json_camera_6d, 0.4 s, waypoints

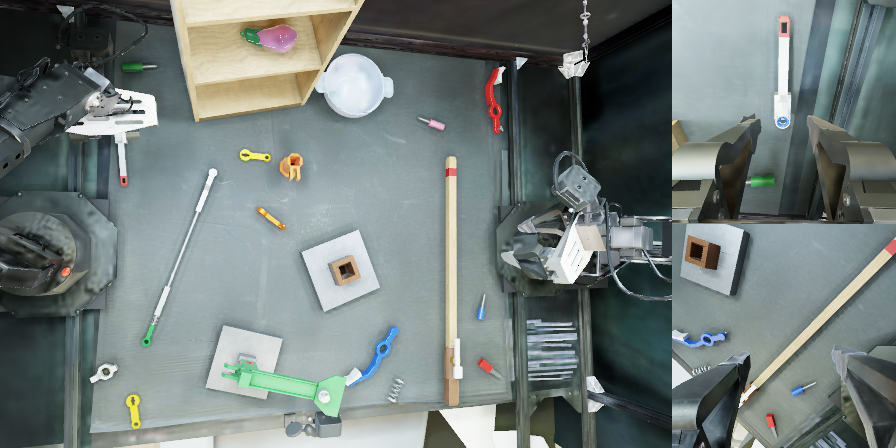R 293 29 724, -63 2 77, 60 -62 51, 62. L -360 -147 719, -28 0 96, -96 9 -27, 37. Camera 850, 26 -7 -96
{"right": {"position": [0.293, 0.029, 0.724], "rotation": [-0.488, -0.788, -0.375, 0.602, -0.615, 0.509], "gripper": 0.062}, "left": {"position": [-0.360, -0.147, 0.719], "rotation": [0.088, 0.996, 0.024, -0.957, 0.091, -0.275], "gripper": 0.037}}

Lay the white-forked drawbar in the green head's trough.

{"right": {"position": [0.291, 0.027, 0.731], "rotation": [-0.496, -0.785, -0.371, 0.617, -0.620, 0.485], "gripper": 0.062}, "left": {"position": [-0.359, -0.151, 0.718], "rotation": [0.092, 0.995, 0.029, -0.957, 0.096, -0.272], "gripper": 0.039}}
